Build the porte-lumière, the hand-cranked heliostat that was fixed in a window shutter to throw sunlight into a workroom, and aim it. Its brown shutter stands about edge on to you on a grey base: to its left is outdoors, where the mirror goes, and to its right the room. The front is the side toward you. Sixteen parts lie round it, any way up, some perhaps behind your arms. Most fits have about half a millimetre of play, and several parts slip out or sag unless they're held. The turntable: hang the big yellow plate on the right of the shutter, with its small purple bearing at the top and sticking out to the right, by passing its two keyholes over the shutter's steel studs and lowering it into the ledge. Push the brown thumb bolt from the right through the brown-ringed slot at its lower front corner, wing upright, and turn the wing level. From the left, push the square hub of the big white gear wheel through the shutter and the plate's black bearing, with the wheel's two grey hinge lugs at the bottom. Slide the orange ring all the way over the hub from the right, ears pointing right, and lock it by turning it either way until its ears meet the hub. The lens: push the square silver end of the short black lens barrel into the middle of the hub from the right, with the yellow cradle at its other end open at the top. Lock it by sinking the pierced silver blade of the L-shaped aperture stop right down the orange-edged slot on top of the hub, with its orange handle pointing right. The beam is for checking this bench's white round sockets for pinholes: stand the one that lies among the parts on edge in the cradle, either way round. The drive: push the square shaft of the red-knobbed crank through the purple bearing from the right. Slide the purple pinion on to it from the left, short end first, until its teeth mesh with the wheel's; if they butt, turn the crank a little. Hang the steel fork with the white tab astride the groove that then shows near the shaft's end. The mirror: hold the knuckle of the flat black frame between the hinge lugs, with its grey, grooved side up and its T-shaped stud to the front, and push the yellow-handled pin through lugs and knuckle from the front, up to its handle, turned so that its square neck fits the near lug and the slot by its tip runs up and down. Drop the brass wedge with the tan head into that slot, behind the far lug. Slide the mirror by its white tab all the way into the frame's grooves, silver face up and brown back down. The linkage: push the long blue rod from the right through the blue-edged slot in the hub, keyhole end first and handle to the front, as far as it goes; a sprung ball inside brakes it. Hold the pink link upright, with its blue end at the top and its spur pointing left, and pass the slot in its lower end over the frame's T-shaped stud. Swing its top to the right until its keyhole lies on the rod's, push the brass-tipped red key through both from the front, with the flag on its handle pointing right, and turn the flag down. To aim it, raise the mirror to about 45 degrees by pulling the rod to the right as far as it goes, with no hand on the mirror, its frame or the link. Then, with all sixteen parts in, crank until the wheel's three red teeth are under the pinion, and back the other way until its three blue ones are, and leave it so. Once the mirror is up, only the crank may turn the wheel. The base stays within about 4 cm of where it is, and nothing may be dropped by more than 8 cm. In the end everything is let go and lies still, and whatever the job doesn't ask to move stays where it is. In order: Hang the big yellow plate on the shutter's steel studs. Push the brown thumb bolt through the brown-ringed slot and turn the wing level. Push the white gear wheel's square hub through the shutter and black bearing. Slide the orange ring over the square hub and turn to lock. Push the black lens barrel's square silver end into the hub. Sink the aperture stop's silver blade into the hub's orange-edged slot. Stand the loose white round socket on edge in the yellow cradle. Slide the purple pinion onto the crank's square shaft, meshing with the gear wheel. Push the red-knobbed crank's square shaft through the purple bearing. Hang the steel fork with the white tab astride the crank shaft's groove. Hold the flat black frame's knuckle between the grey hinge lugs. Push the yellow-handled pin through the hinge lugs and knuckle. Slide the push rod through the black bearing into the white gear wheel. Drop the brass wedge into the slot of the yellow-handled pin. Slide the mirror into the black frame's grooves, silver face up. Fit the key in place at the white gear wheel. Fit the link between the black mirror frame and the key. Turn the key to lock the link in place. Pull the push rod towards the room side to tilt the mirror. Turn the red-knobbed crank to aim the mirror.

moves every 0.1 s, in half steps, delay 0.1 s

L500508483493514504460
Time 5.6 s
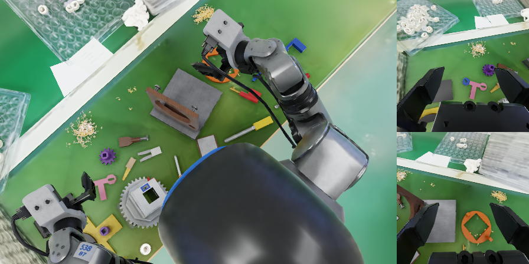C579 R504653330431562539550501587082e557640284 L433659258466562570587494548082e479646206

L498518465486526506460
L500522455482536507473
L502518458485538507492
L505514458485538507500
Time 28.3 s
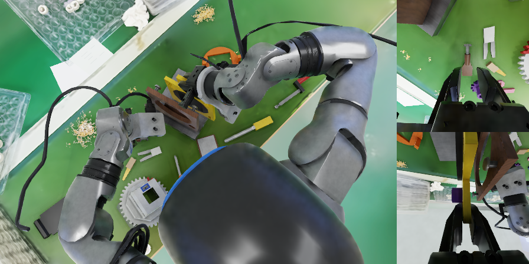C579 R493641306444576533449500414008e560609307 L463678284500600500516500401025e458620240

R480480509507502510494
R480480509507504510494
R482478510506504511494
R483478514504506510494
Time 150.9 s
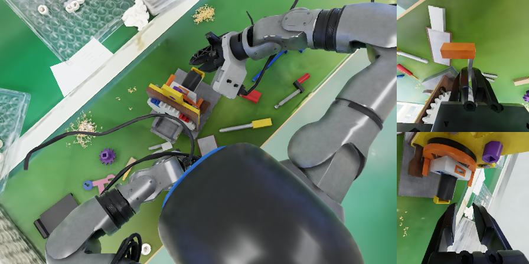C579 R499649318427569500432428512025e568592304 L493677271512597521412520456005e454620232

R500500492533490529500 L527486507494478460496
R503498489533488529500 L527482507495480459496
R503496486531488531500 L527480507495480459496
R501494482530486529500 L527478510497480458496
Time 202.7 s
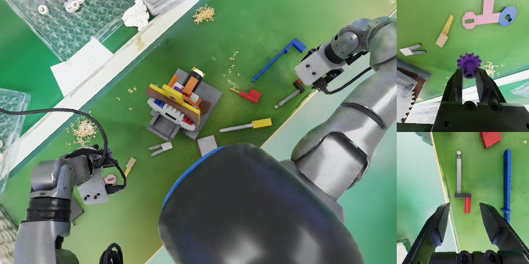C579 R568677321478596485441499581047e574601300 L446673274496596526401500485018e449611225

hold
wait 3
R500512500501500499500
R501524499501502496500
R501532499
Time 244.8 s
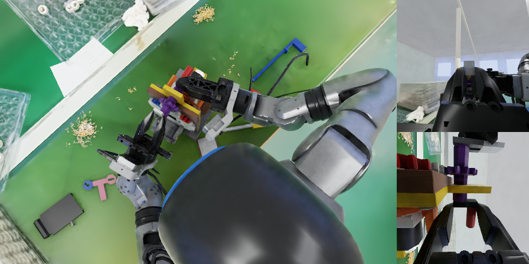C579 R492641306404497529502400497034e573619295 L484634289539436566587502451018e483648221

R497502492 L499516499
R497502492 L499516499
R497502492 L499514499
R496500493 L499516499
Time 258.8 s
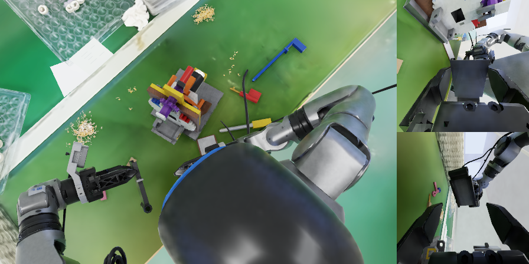C579 R490656261407503464496400502070e568629291 L471655264590524536531406484058e450616222

L523502514494484475490
L518502510493484479490
L517504508493486479490
L521504507494486477490
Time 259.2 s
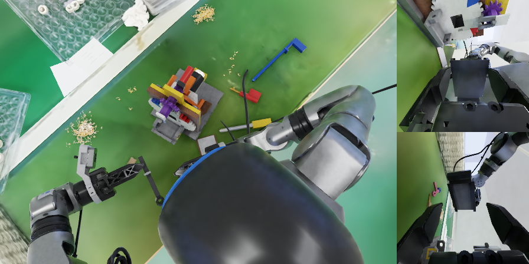C579 R490656261407503464496400502070e568629291 L475656267588512545518402491058e452620221

L516502507496490484490
L514502506494490486490
L517502503493490482490
L521504501493488479490
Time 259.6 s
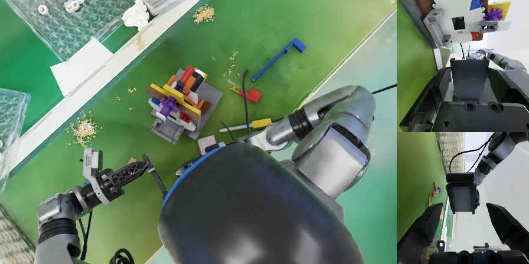C579 R490656261407503464496400502070e568629291 L477656268585505552509400496058e453623219

L518502501493490479490
L514498503497494486490
L510498501499498493490
L507500499
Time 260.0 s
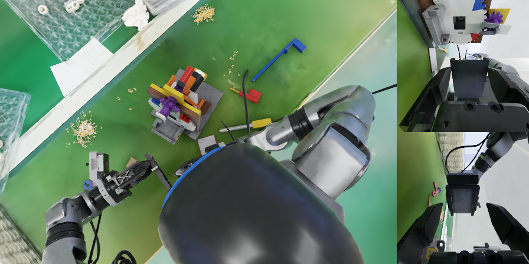C579 R490656261407503464496400502070e568629291 L479657268583500556500400499058e454625218

L506500497
L506502497
L506502497
L504500499
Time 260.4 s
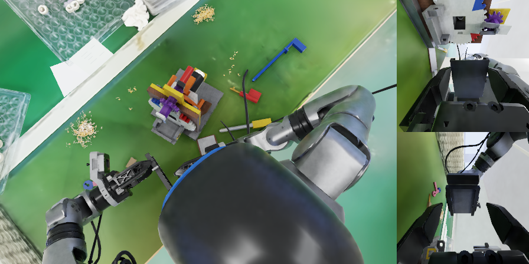C579 R490656261407503464496400502070e568629291 L479657268582499557500400499058e454625218

hold
hold
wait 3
R489502500
R479504499499502501500
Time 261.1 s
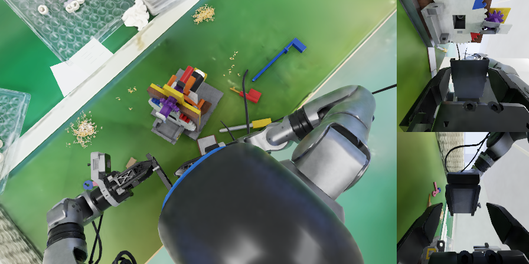C579 R490656261407503464496400502070e568629291 L480657268583499556499400500058e454625218

R482506499
R482506499
R482506499
R480504497
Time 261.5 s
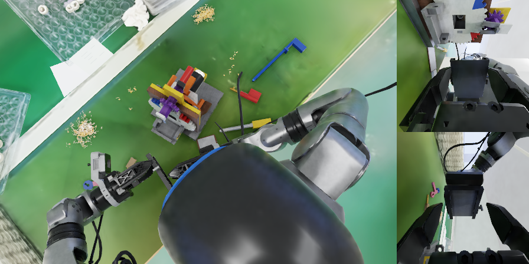C579 R487656261407502464497400502070e566631291 L480657268583499556499400500058e454625218

R487504499
R489504497
R486502497
R487502499
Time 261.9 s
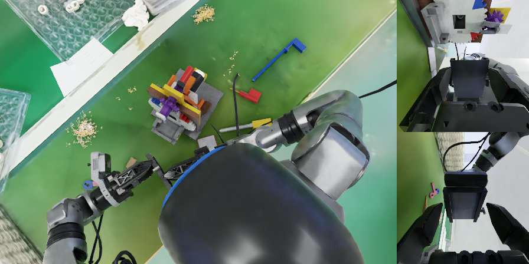C579 R485657260407502464497400502070e564633290 L480657268583499556499400500058e454625218

R490502499
R490502499
R493502499
hold
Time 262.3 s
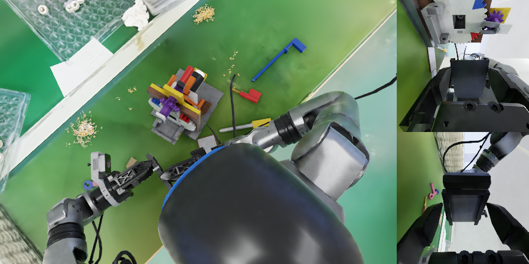C579 R483657260407502464497400502070e563634290 L480657268583499556499400500058e454625218

R499500501499502499460
R499500501499502499460
R497500500499500499460
R499500499499500499460
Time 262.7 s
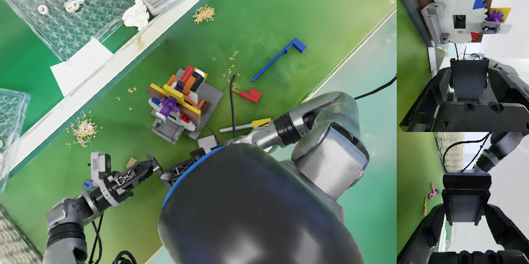C579 R483657259407502464497400502058e563634290 L480657268583499556499400500058e454625218

R499500499499500499460
hold
hold
hold
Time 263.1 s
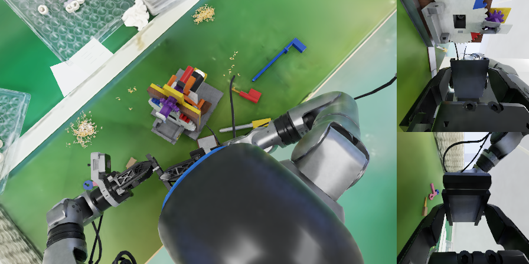C579 R483657259407502464497400502058e562634290 L480657268583499556499400500058e454625218

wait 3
L501500501500500500514
L501500501500500500509
L500500500500500500506
hold
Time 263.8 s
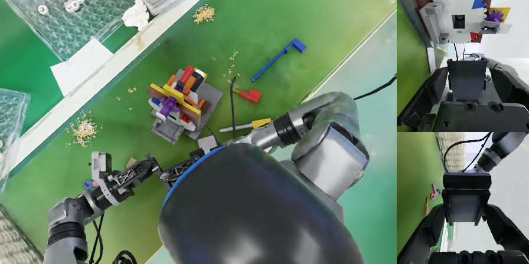C579 R482658259406504465495400503058e562634290 L480657268583498556498400499067e454625218

hold
hold
L493502496
L489502492
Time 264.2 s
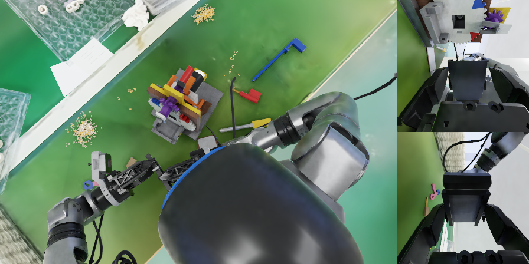C579 R483657259406503465496400503058e562634290 L480657268583498556498400499067e454625218

L489504492
L487504490
L486504492
L484504490
